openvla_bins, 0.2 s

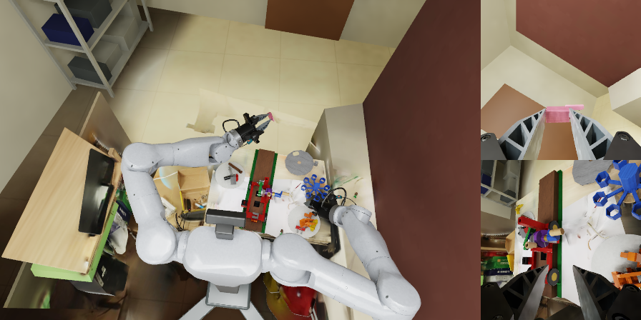R 294 196 1217, -50 -8 86, 75 46 48, 26. L 113 -178 1164, 80 -56 22, 36 74 57, 25. Camera 1355, 2 -48 -88

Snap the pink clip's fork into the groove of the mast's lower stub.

125 127 127 131 128 121 92 133 136 125 134 130 137 0
